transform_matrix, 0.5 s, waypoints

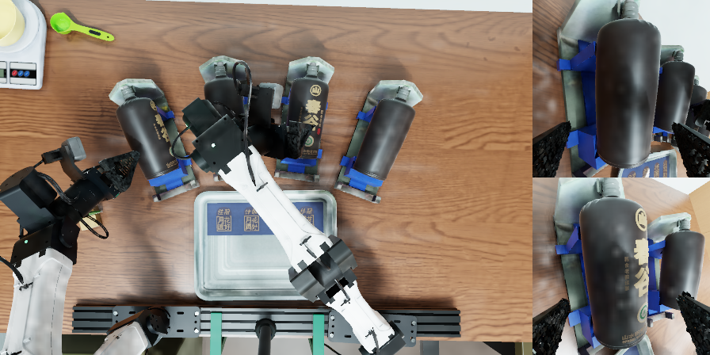R 438 -38 148, 43 -63 -65, -23 -77 60, 89. L 360 298 130, 69 -44 -58, 15 -70 70, 88. Camera 301 6 851, 4 0 -100, 3 -100 0
right matrix: 0.875 -0.226 0.429 0.438 0.109 -0.771 -0.628 -0.038 0.472 0.596 -0.650 0.148; gripper: 0.089
left matrix: 0.708 0.146 0.691 0.360 0.570 -0.695 -0.437 0.298 0.417 0.704 -0.575 0.130; gripper: 0.088

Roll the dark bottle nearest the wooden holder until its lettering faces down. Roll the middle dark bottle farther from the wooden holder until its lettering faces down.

right matrix: 0.877 -0.216 0.430 0.439 0.124 -0.762 -0.636 -0.032 0.465 0.611 -0.641 0.140
left matrix: 0.709 0.144 0.690 0.362 0.569 -0.695 -0.439 0.298 0.417 0.704 -0.575 0.132; gripper: 0.089
